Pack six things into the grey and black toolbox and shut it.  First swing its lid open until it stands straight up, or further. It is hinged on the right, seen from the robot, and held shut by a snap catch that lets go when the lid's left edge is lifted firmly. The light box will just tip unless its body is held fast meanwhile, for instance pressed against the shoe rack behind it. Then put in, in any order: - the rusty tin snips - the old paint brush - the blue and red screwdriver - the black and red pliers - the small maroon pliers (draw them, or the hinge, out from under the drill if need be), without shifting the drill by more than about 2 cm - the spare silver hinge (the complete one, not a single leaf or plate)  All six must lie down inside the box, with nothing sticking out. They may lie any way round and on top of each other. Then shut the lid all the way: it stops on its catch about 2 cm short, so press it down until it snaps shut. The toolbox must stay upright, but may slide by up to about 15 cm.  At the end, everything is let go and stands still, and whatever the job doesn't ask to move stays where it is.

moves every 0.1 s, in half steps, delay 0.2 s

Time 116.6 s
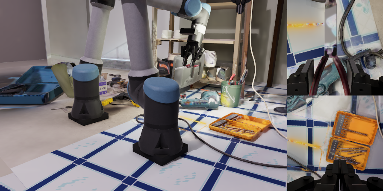C516 R601487514503600505585501448001 L558547562475594479433498574036

L484424603504492494490
L482426604504490494490
L489450565503494497490
L496478529
hold
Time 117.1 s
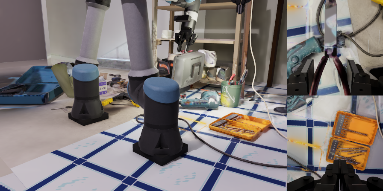C516 R601487514503600505585501448001 L554530586480596481427498569036

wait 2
L503498527
L504498594
L497502683
L478510754
L449516775
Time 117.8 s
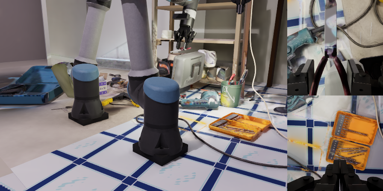C516 R601487514503600505585501448001 L554530596480596481428498569036

L431520747
L437518671
L467510580
L490504520
hold
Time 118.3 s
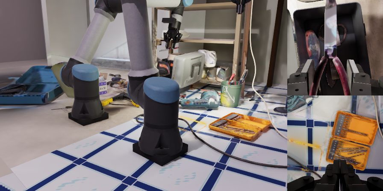C516 R601487514503600505585501448001 L544533646480596481428498569036

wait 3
L503516503
L512564509
L518628515
L518688515
L509718507
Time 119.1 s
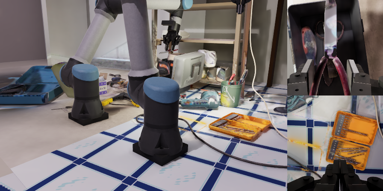C516 R601487514503600505585501448001 L545540648480596481428499569035

L497726497
L485708486
L477672483
L479612484
L488552491
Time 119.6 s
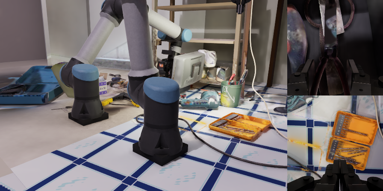C516 R601487514503600505585501448001 L545585649480596481428499569035

L497514497
L497504499
hold
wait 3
L499500498500500500514
L499500498500500500513
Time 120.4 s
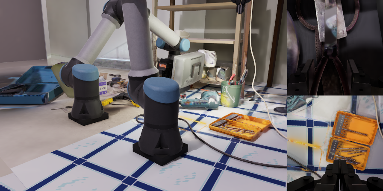C516 R601487514503600505585501448001 L543596648480596481428499569035

L499500498500500500513
L500498500500500500510
L492480507502488499500
L481462513506476498500
L480464516508462497500
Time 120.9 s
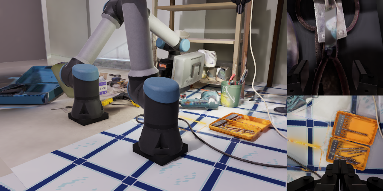C516 R601487514503600505585501448001 L543596647480596481427498569048

L485478512509458497500
L491492510508454497500
L490492508509454497500
L490494508509454497500
L490494508509456497500
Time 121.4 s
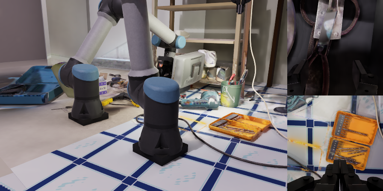C516 R601487514503600505585501448001 L540591650487597482411496545048

L490494508508456497500
L490494508508454497500
L490494508509454497500
L490494508509454497500
L490494508509454497500
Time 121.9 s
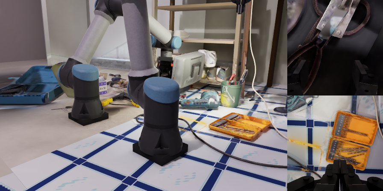C516 R601487514503600505585501448001 L537591652494599485401496510048

L490494508509454497500
L491496510509454497500
L491496510509456497500
L491494510509454497500
L490494508509454497500
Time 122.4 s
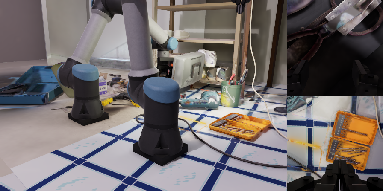C516 R601487514503600505585501448001 L535591653501600491403499475048

L490494508509454497500
L488496508509456497500
L489494510509456497500
L489494510509454497500
L489494510509454497500
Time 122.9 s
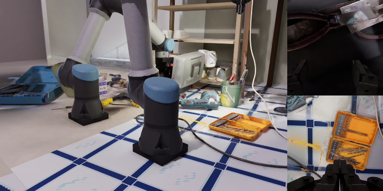C516 R601487514503600505585501448001 L533590655505600499418503443048

L488494508509454497500
L483496512506470498500
L478496514504484499500
L473496518
L473496518501496497500
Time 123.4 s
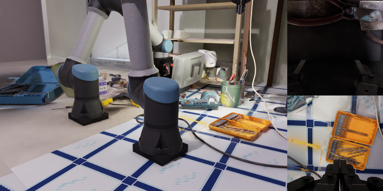C516 R601487514503600505585501448001 L530590658505600507440509421048

L473496518
L471496519502494499500
L476496515
L476496517
L474496518
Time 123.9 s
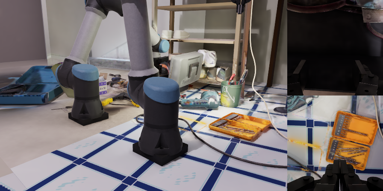C516 R601487514503600505585501448001 L524590661506600508442510419048

L469496520
L469496520
L469496520
L471496519
L471496519
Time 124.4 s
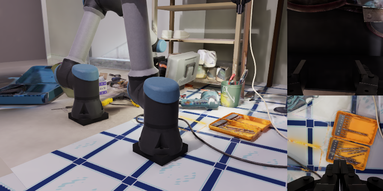C516 R601487514503600505585501448001 L518590665505600508443510419048

L471496519
L478496514
L478496514
L476496517
L471496521
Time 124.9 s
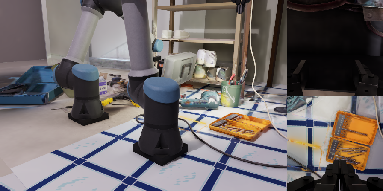C516 R601487514503600505585501448001 L512590668505600508443510419048

L471496521
L471498521
L469498521
L469498521
L471498519
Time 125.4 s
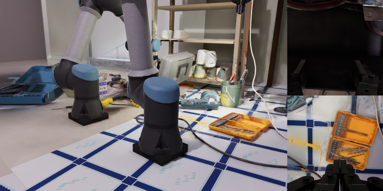C516 R601487514503600505585501448001 L506590672506600508443510419048

L480500516
L506460494
L529420475
L544386461
L544384461
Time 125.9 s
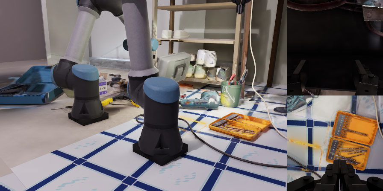C516 R601487514503600505585501448001 L503587673505600508443510419048

L544382461
L543382459
L543382459
L543382459
L543382459
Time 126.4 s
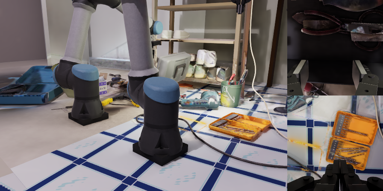C516 R601487514503600505585501448001 L512562663505600508443509419048

L543382459
L543380459
L543380459
L544380457
L543382455
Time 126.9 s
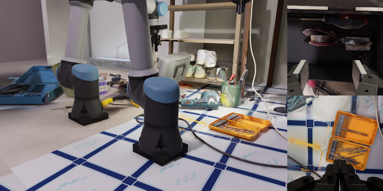C516 R601487514503600505585501448001 L521537654505600508443509419048

L528422471
L513462489
L500492500
L500494500
L500494500
